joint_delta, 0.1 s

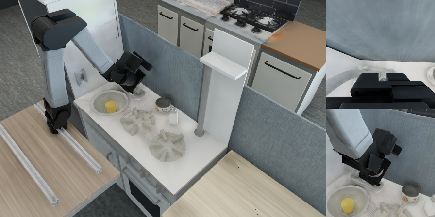R joints -5 101 34 20 -23 5, 355 39 37, 67 33 -66, 12 -93 -34, 0. Camera -179 -695 796, 50 51 -70, 71 -70 0

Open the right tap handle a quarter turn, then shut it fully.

R507498510494503504500
